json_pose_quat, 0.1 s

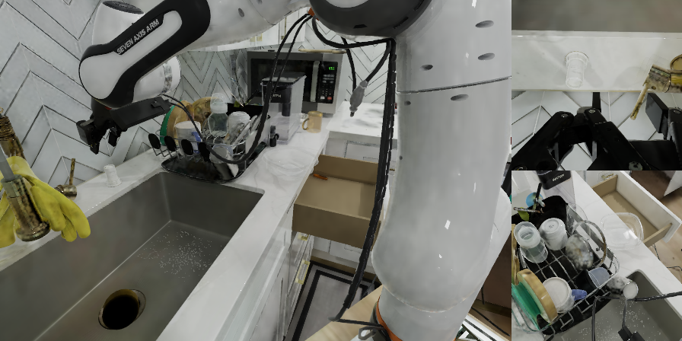R 647 362 167, 41 26 -87, -56 83 -1, 50. Camera -103 368 426, 75 -47 -46, -53 -85 0
{"arm": {"position": [0.647, 0.362, 0.167], "rotation": [0.242, -0.285, 0.925, 0.068], "gripper": 0.050}}

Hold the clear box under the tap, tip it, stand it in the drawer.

{"arm": {"position": [0.607, 0.318, 0.184], "rotation": [0.218, -0.258, 0.941, -0.014]}}
